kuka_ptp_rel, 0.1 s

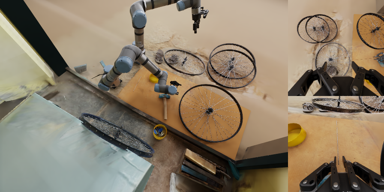R joints -67 -125 -98 -43 120 -81, 599 29 35, -13 49 -86, 97 26 0, 27. L joints -41 -90 -83 -81 78 37, 510 518 438, 34 6 -94, 17 -99 0, 87. Camera 808 -764 1251, -30 41 -86, 81 59 0

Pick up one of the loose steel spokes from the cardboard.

R: GRIP(26.0)
